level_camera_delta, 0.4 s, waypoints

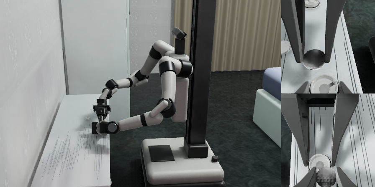R -229 786 1675, 2 66 -75, -100 0 -4, 18. L -219 814 1645, -3 45 89, 100 0 3, 28. Base. Camera 826, 0 34 94, 100 0 0

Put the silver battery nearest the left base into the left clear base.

R505506491500500500497 L500500500500500500495 B500500500
